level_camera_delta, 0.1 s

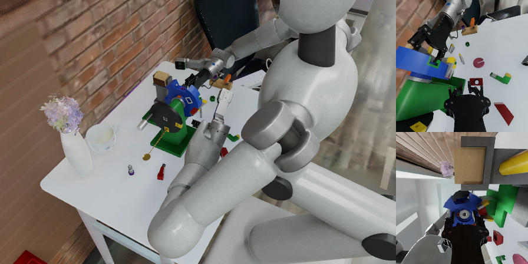R -50 830 964, -58 0 -81, -4 100 2, 55. L 16 910 871, -13 62 77, 91 38 -15, 16. Camera 983, 0 73 68, 100 0 0

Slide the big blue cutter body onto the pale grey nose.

R509501514500501499501 L500500500500500500501
